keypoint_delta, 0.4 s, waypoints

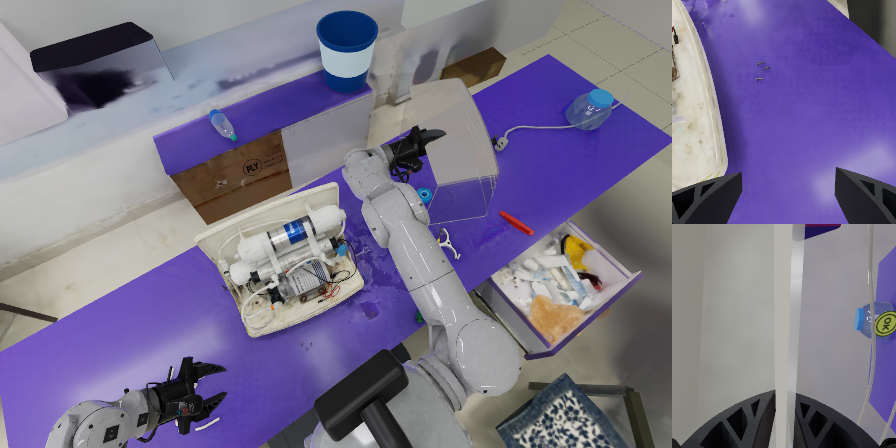R 300 719 668, 92 -14 36, 15 99 1, 7. L -268 845 23, 54 79 29, 3 33 -94, 58. Camera 1018, 0 89 46, 100 0 0

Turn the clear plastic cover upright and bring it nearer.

R498496501501505501500491501 L500500500501501495499499504
